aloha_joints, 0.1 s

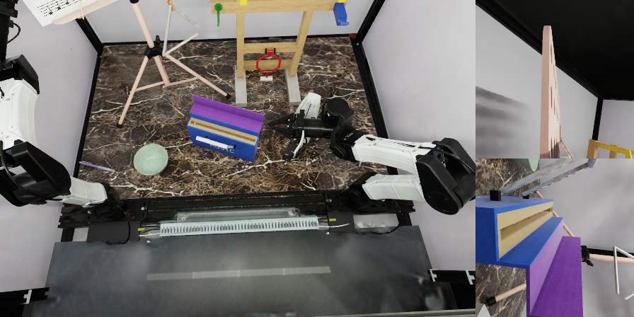R joints 37 68 21 37 -43 -100, 205 -119 181, 21 97 -14, 1 14 99, 0. L joints 20 81 77 65 41 -68, 346 408 596, 57 -49 66, -78 -58 24, 5. Camera -189 -3 878, 38 -1 -92, -4 -100 -1
[0.358, 1.412, 1.341, 1.138, 0.713, -1.190, 0.06, 0.641, 1.195, 0.360, 0.648, -0.749, -1.747, 0.00]

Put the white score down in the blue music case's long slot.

[0.363, 1.410, 1.346, 1.143, 0.739, -1.197, 0.00, 0.641, 1.195, 0.360, 0.648, -0.749, -1.747, 0.00]
